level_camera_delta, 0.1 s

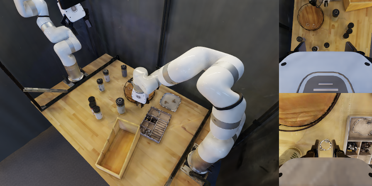R 1 820 583, -1 100 1, 88 1 -47, 26. L -300 407 775, 36 91 -21, -56 3 -83, 89. Camera 895, 0 77 64, 100 0 0

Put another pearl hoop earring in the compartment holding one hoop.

R514504432499499500493
